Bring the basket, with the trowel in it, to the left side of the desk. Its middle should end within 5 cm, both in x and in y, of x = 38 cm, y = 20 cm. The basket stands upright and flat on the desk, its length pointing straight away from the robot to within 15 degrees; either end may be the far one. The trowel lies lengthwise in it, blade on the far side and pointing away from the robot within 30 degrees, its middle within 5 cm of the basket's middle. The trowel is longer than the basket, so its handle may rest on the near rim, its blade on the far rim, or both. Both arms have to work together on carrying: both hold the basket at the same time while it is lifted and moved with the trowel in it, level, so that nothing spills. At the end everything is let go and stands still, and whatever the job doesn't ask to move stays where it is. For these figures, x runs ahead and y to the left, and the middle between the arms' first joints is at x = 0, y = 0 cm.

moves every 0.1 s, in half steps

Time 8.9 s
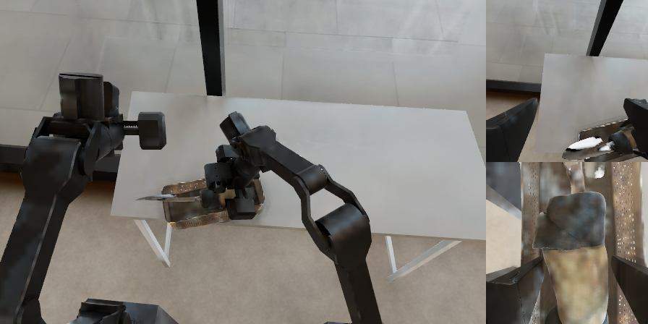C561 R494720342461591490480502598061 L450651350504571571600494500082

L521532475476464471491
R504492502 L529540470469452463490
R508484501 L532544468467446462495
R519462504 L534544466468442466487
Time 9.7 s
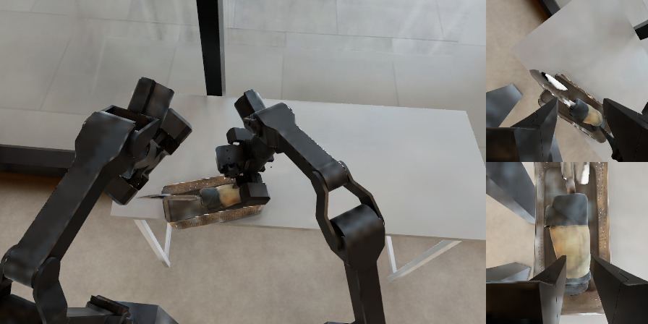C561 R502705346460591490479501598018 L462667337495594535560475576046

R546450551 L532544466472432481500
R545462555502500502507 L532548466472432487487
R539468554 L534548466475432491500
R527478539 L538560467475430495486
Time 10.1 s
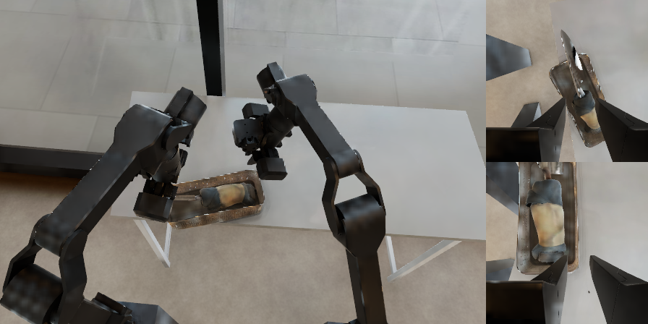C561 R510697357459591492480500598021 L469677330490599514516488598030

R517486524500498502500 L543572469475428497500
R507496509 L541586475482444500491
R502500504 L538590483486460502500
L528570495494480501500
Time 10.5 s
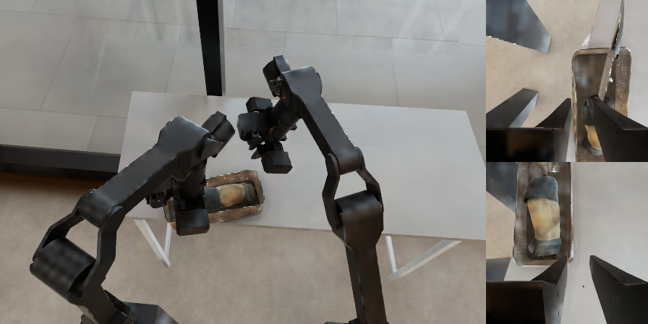C561 R512696359458590491478499598021 L476693325487599498481499598020

L518546500498492500500
L508520501
L502508500
L500500500
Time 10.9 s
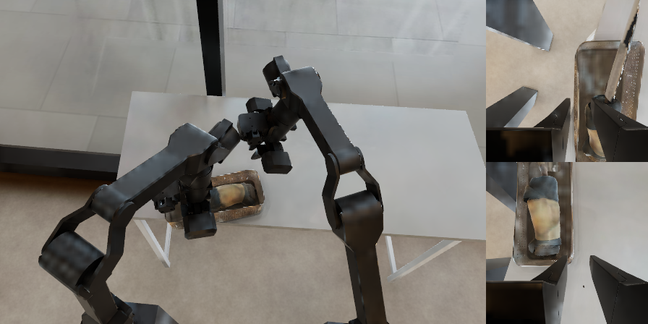C561 R512696359458590491478499598021 L478697326487599497479500598020

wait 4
R496512498 L500512502
R488524497498500498500 L500524504500500498500
R479550494494498497500 L498548504
R471566495492496497500 L499564506500498496500
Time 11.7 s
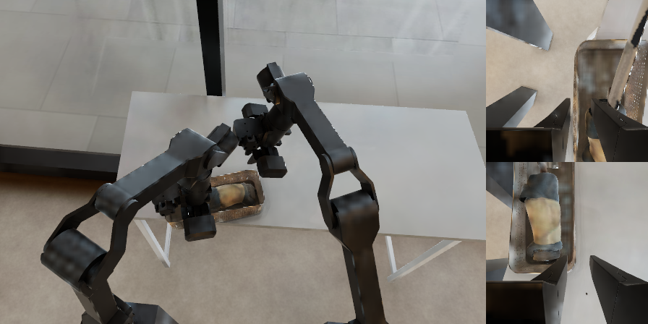C561 R509703358459591488477502597021 L477704326487599497478500598020

R471574493494498499500 L496568502
R469568492 L496562502
R477550495498500498489 L496546500500500500490
R483534496498500500489 L496534500502500500490
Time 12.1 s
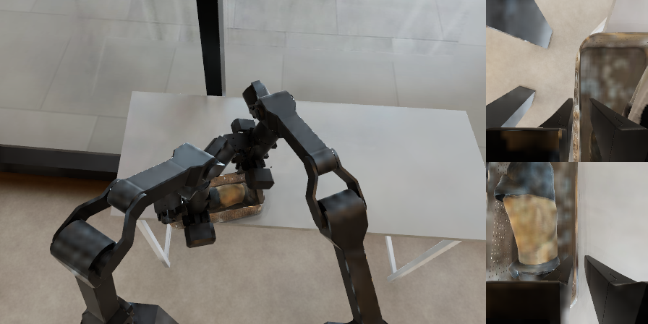C561 R503715357460591486477505597010 L477714326489599497478500597010

R490524497 L496526500500500500494
R489524495 L498524502
R496514498500500500488 L498512500500500500489
R498506500500500500489 L498504498500500500494
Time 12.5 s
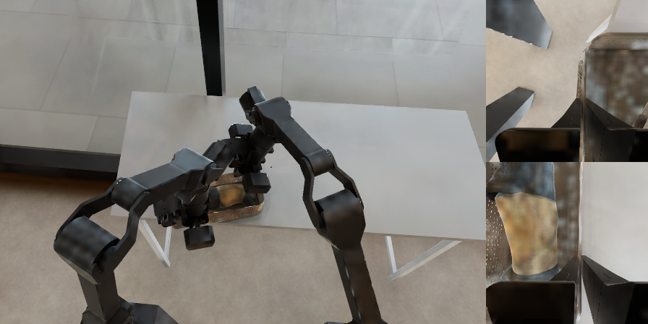C561 R502719356460590486477505597001 L476718326489599497477500597002

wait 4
R500494498 L500496500
R500488500 L498490500
R500476500500504500498 L496476504500504500499
R498464500502508500498 L493466507500508500499
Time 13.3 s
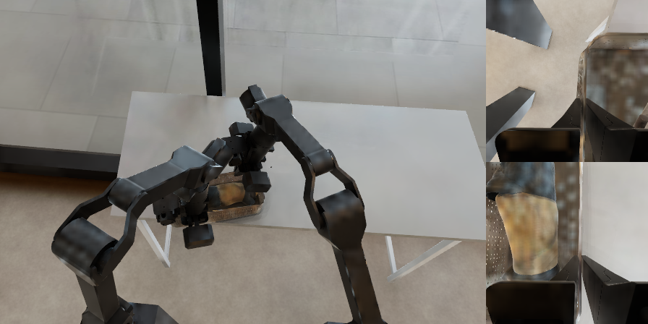C561 R502716356460590486479505598001 L476715327489599497479500598002

R502462500500514500498 L488460514502514500499
R500462498500518500498 L484462516502520500499
R500472498500518500498 L486472516500518500499
R500478496500514500498 L487480512500514500499
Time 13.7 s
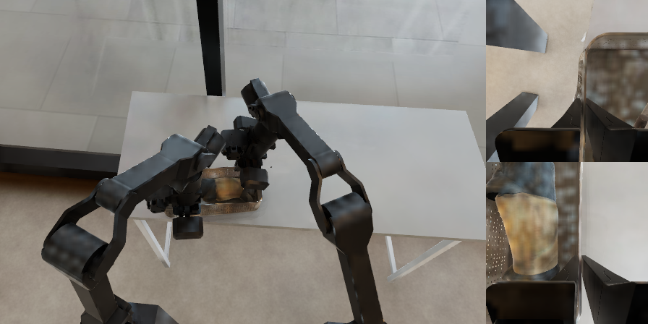C561 R502710356459591491490505599001 L473709329489599498490501600002

R500490498500508500498 L495490507500508500499
R498494500 L498496502
hold
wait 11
R500500498500504500498 L495498505500504500499
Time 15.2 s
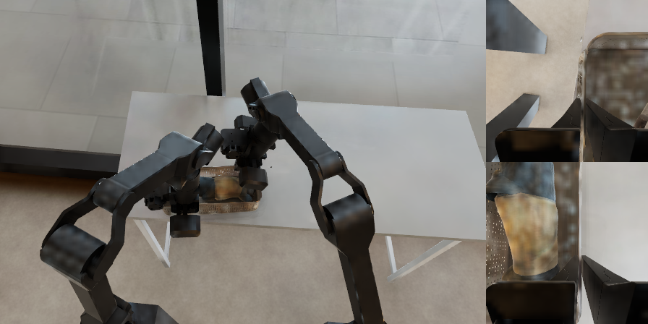C561 R502709356459591492492505600001 L472708330489599498493501600002

R500500498500508500498 L493498509500510500499
R502498496500520500498 L484498518500520500499
R499498492500528500498 L477496525500528500499
R497498490500538500498 L468496538502538500499
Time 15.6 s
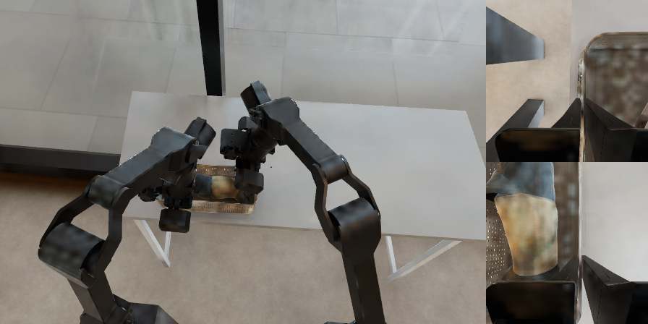C561 R502708355458591499507505600001 L468708334489599500508501600002

R494498487500544500498 L465496540500544500499
R492498485500550500498 L463496549500548500499
R490500483500552500498 L465496548500550500499
R486500482500550498498 L468498550500550500499
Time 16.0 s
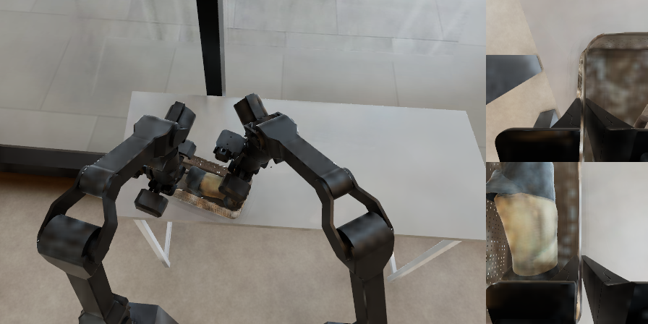C561 R500707352461591514540504591001 L461707343491600503540501592002

R484502482500550498498 L472496552500552500499
R482502482500550500498 L474498551500550500499
R478502481500552500498 L478500551500552500499
R474504481500552500498 L480500551500550500499
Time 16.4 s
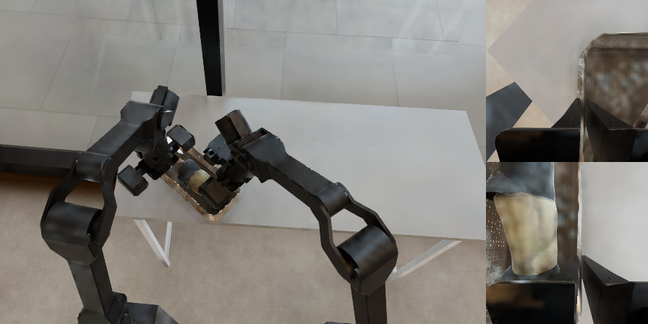C561 R496707348469591527570502572001 L456707353494600505570501572002

R472506483500550500498 L482502550500550500499
R468504484500550500498 L486502550500550500499
R464504486500550500498 L488504550500550498499
R460506489500552500498 L490504548500550500499
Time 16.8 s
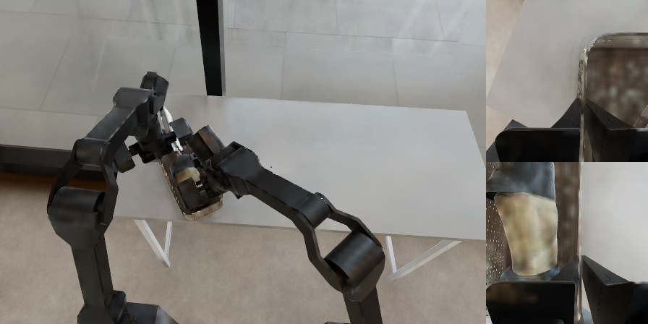C561 R489708345481591537590501544001 L453708363497600507590499544002

R458506489500552500498 L492506549500552500499
R455512491500550500498 L495510547500552500499
R455518493500550500498 L499514544500550498499
R457526495500544500498 L498524536498544500499
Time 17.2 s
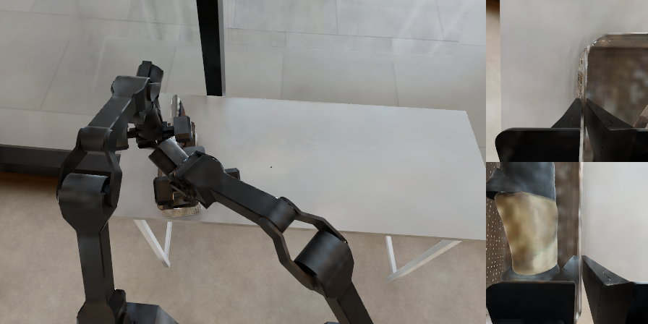C561 R479711343494591542599501511001 L453711372501600506599498510002

R464530498500540500498 L500528532500540500499
R475532497500528500498 L500530520500526500499
R484530500502518500498 L502530514500516500499
R494526501500508500498 L501524508500508500499
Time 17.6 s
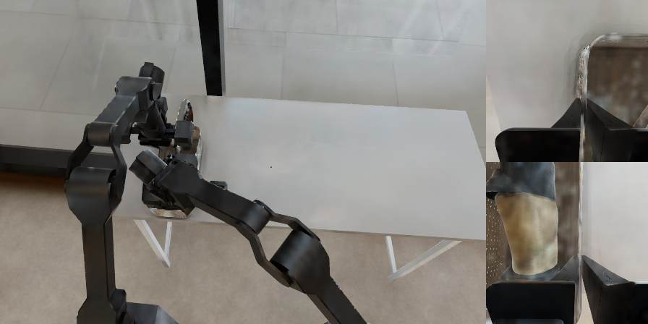C561 R475717342502591542600501494001 L453717376503600505600497493002

R496518500500504500498 L500518504
R500512500 L498508500
R500506500 L498504502
R500500500500500500514 L498502500500500500515
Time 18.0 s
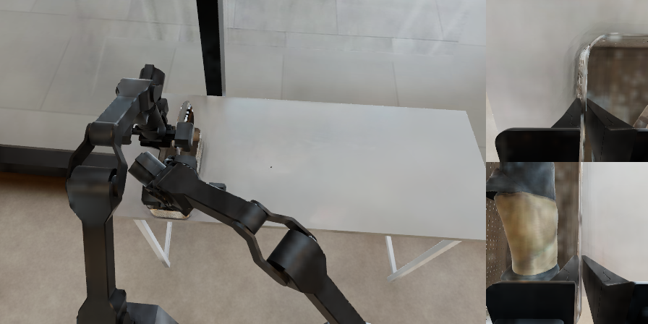C561 R474718342502591542600501493002 L453718376503600506600497492002

R502502500500500500514 L498500500500500500515
R502502500500500498512 L498502498500500500513
hold
hold
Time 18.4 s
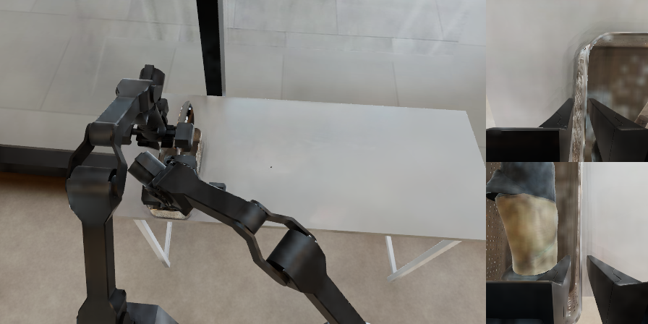C561 R474718343503591542600500492015 L453718376503600506600497492015

hold
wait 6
R500488496 L502488498
R501478488 L500476498
R501454476500500502506 L494452497500500500506
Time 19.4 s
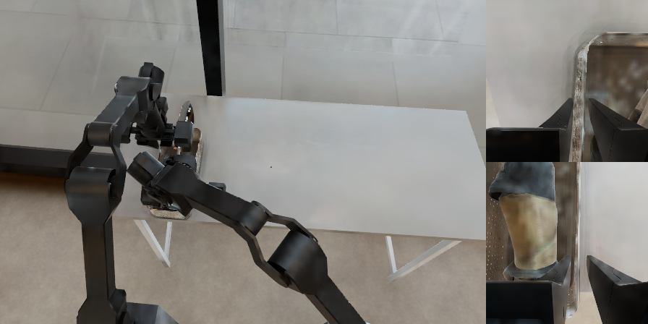C561 R474715341503591542600500493016 L453715376503600506600497492016

R504436465500500502506 L489434493500500500506
R515434458 L481426494500500500505
R523438453 L469428496
R522456465 L474448499
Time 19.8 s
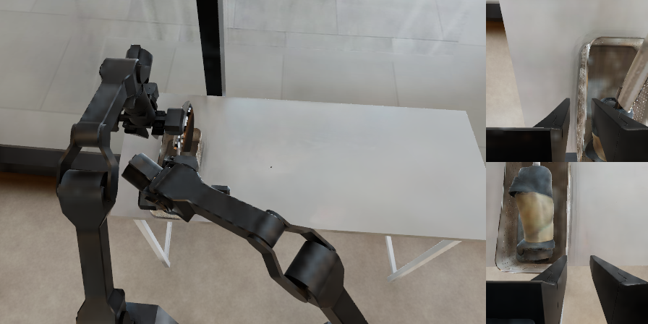C561 R477702333502590543600501493022 L449701375504600506600497492021

R513470476 L481466496
R509488489 L494484499
R502496496 L498494500
hold
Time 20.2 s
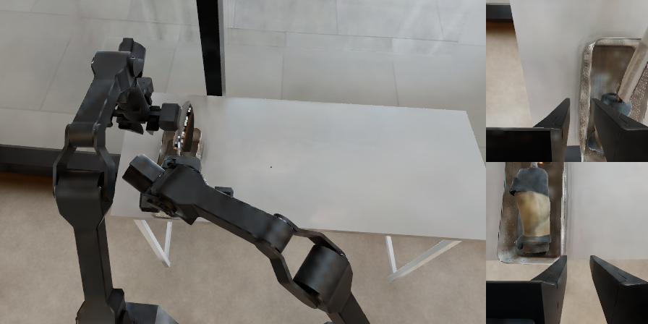C561 R478700331503590543600501493022 L447698375504600506600497492021

hold
hold
hold
hold
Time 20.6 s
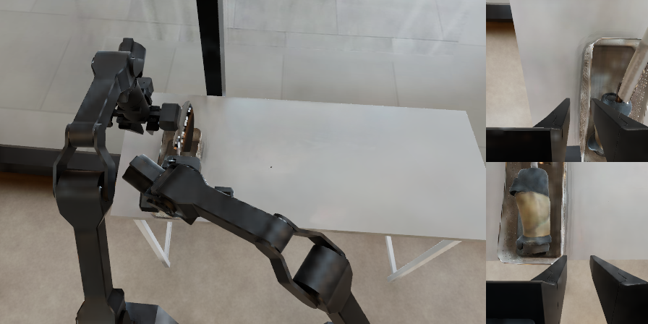C561 R478700331502590543600501493022 L447698375504600506600497492021

hold
hold
hold
hold
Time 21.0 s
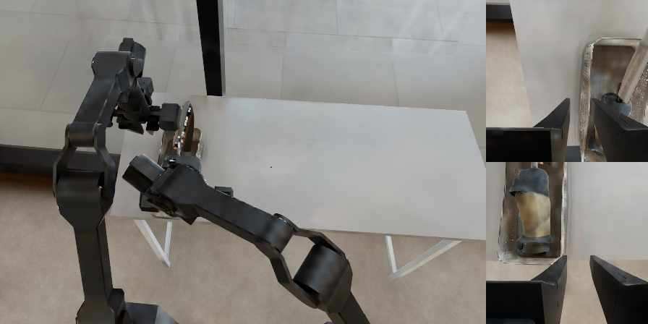C561 R478699331502590543600501493022 L447698375504600506600497492021

hold
hold
hold
hold
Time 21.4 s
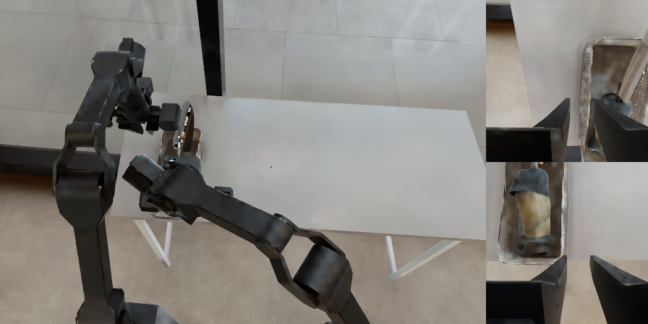C561 R478700331502590543600501493022 L447698375504600506600497492021

done
